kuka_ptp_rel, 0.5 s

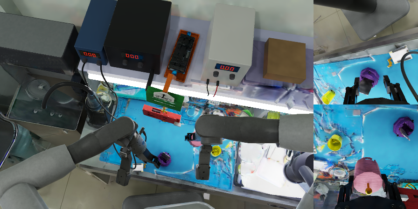R joints 112 36 -127 -116 -6 -5 59, 353 -126 217, 15 -2 -99, 10 99 0, 55. L joints -69 38 91 -100 30 -58 -54, 295 48 134, -25 -28 -93, 47 80 -37, 49. Camera 127 42 1163, 37 -3 -93, -8 -100 0

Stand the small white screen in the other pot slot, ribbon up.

R: GRIP(44.8)
L: PTP_REL {A1 -9.45, A2 -10.85, A3 18.25, A4 21.30, A5 -41.83, A6 7.14, A7 -14.31}
L: GRIP(50.4)
